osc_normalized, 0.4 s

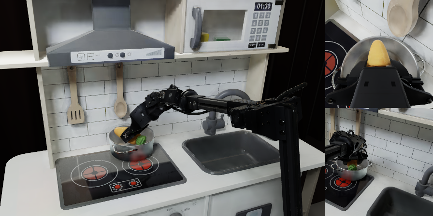R 440 113 55, 54 37 -75, 59 -81 2, 35. Camera -201 334 410, 83 -40 -38, -42 -91 3

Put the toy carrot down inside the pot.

[-0.004, -0.002, -0.032, 0.003, -0.006, -0.019, -0.93]
